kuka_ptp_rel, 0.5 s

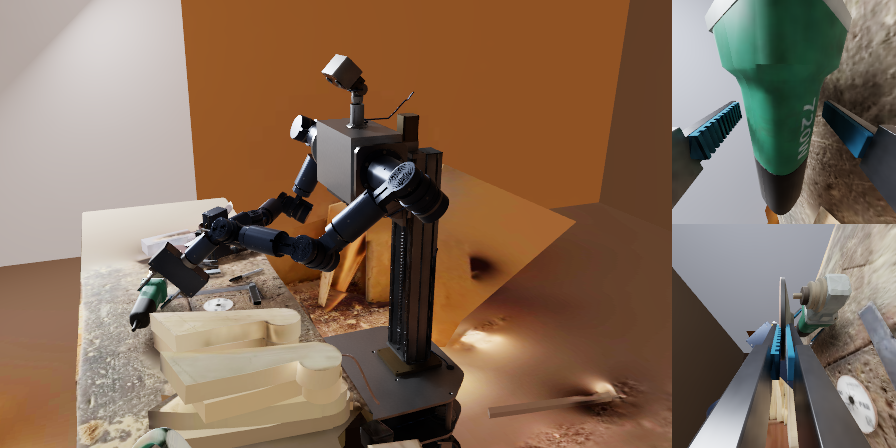R joints 114 -78 32 85 -58 -20 -7, 598 -107 148, 83 56 -6, -3 -6 -100, 5. L joints -134 -108 154 -50 1 52 38, 732 28 62, 66 -27 -70, -67 21 -71, 78. Torso joints 529. Base. Camera 831 1748 886, -34 -87 -34, -93 37 0

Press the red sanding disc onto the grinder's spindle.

R: PTP_REL {A1 5.31, A2 -8.50, A3 9.49, A4 -16.25, A5 -8.47, A6 11.85, A7 5.19}
R: GRIP(0.0)
L: PTP_REL {A1 2.49, A2 -2.83, A3 -5.73, A4 3.14, A5 4.64, A6 -2.05, A7 2.98}
L: GRIP(38.3)
